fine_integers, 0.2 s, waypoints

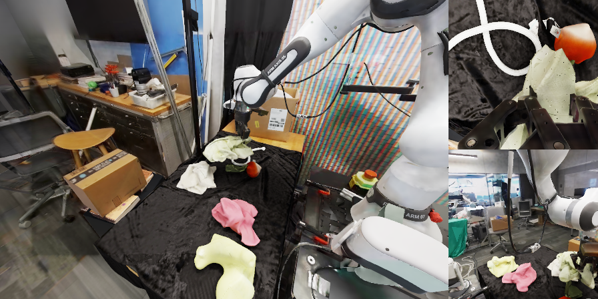R 567 -134 173, -4 1 -100, -74 68 3, 36. Camera 283 538 616, 41 -71 -57, -86 -51 2
56714,-13372,17341,12496,-28450,-343,3576

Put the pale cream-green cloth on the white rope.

56468,-16944,17716,11201,-29308,-8,35
